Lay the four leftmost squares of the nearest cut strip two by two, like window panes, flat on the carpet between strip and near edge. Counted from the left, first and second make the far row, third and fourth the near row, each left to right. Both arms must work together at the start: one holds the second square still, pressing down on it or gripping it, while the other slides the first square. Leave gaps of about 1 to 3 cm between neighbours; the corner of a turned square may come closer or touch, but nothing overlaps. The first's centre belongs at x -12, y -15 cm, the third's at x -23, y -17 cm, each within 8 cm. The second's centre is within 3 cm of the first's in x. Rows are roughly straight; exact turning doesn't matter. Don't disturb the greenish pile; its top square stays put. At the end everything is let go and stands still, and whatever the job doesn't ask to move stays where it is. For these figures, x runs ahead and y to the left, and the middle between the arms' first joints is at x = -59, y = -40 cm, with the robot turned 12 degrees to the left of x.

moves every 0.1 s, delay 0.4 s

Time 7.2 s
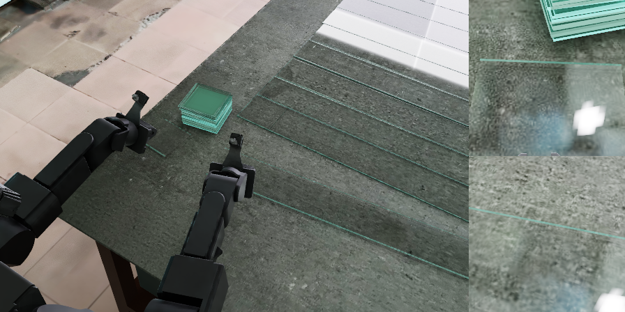C548 R503748466520559578597500475008e484720351 L450748498547560565581501441009e377725407

R494504507498499501500 L502501506
R491501510e505490510 L503500507
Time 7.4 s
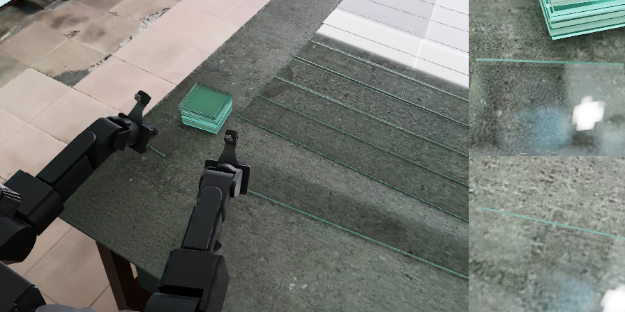C548 R501749468518560578597500477008e486718353 L451749499546562564581500441009e378724409

R490499511500498501500e505489511 L502502506
R494499506499497498500 L501502504
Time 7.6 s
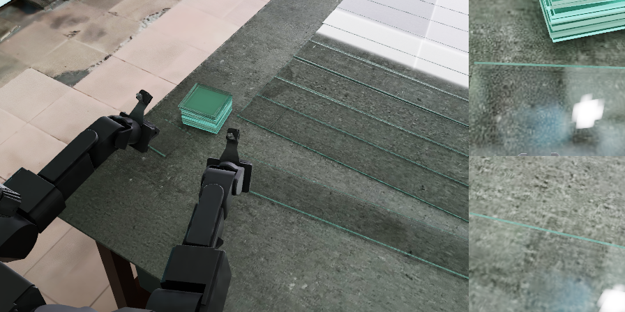C548 R502749469519560578597499477008e487717355 L451749500546562563581500441009e379723410

R498502501 L500501502
R498502500
